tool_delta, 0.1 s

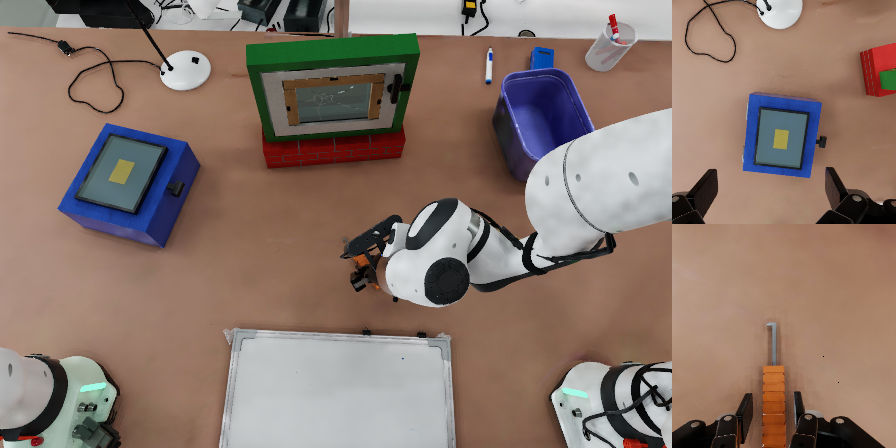R 76 897 269, -25 90 35, 82 1 57, 39. L -457 450 541, 0 100 -1, 99 -1 -13, 89. Camera 927, 1 93 38, 100 -1 0

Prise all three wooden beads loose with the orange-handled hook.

R503501514498501500501
